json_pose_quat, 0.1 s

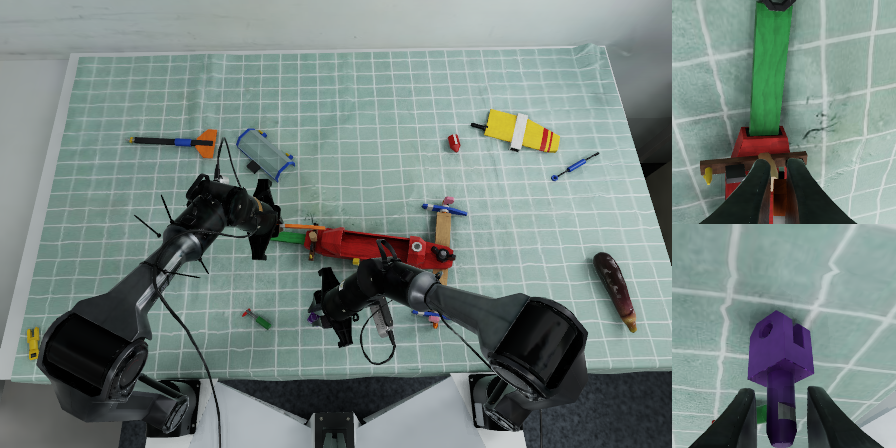R 149 31 52, -13 50 -86, -97 -26 0, 21. L 315 107 115, 19 -26 -94, 97 -6 22, 6. Camera 6 0 928, 36 -1 -93, -2 -100 0
{"right": {"position": [0.149, 0.031, 0.052], "rotation": [0.163, -0.764, 0.588, 0.210], "gripper": 0.021}, "left": {"position": [0.315, 0.107, 0.115], "rotation": [0.166, 0.730, 0.663, -0.017], "gripper": 0.006}}

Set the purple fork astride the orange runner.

{"right": {"position": [0.148, 0.034, 0.046], "gripper": 0.022}, "left": {"gripper": 0.000}}
